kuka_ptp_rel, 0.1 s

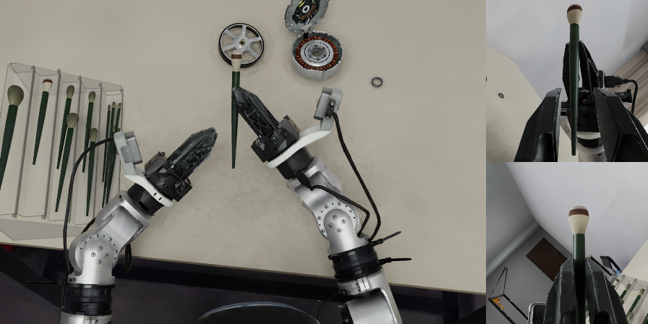R joints -35 -7 7 10 76 17 17, 403 -5 231, 68 58 44, 64 -19 -75, 10. L joints -27 25 -3 5 -83 35 -27, 359 41 201, 56 -76 33, -66 -16 73, 25. Camera 0 4 849, 44 -1 -90, -7 -100 -2

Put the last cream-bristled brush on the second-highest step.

R: GRIP(0.0)
L: PTP_REL {A1 -0.41, A2 -2.16, A3 -1.33, A4 0.29, A5 1.55, A6 -1.32, A7 0.72}
L: GRIP(26.0)
